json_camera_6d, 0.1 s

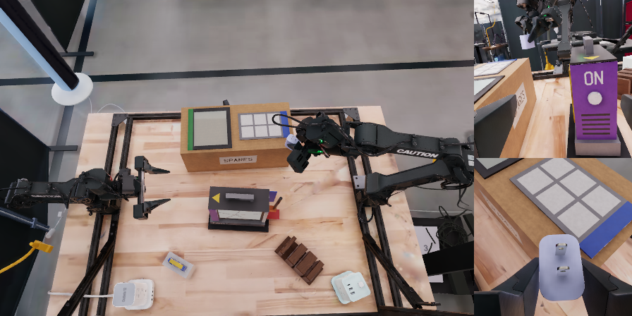R 175 -47 908, -55 -9 83, 61 -72 33, 27. L -213 84 888, 100 -8 2, 8 95 -30, 80. Camera 1034, -1 -41 -91
{"right": {"position": [0.175, -0.047, 0.908], "rotation": [-0.565, -0.691, -0.451, 0.613, -0.718, 0.330], "gripper": 0.027}, "left": {"position": [-0.213, 0.084, 0.888], "rotation": [-0.006, -0.300, -0.954, 0.081, 0.951, -0.299], "gripper": 0.080}}

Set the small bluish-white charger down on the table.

{"right": {"position": [0.181, -0.034, 0.912], "rotation": [-0.596, -0.652, -0.469, 0.556, -0.756, 0.344], "gripper": 0.000}, "left": {"position": [-0.213, 0.084, 0.888], "rotation": [-0.006, -0.300, -0.954, 0.080, 0.951, -0.299], "gripper": 0.080}}
